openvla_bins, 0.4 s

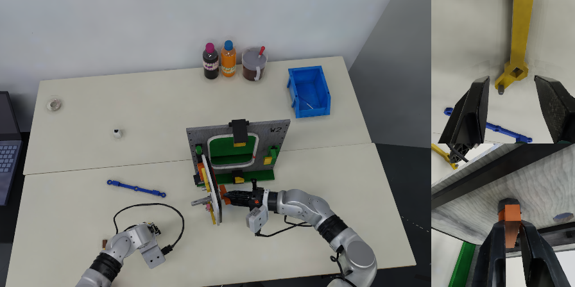R 34 143 855, -95 -3 31, -16 -81 -57, 11. L -204 270 973, -8 21 97, -88 45 -17, 39. Camera 1017, -2 -44 -90

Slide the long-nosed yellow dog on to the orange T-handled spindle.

128 128 128 128 128 128 0 128 130 136 128 128 126 122
